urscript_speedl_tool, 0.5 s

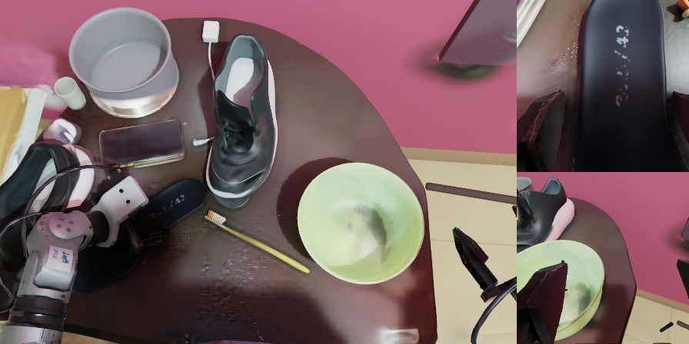R 286 532 131, -35 29 89, 94 6 35, 80. L -180 718 195, 55 74 39, 58 0 -81, 80. Camera 729, 0 94 35, 100 0 0

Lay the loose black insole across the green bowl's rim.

speedl(in_tool([0.000, 0.000, 0.000, 0.00, 0.00, 0.00]), a=5) # right
rq_move(0) # right
speedl(in_tool([0.007, 0.000, -0.007, 0.01, 0.01, 0.00]), a=5) # left
rq_move(127) # left
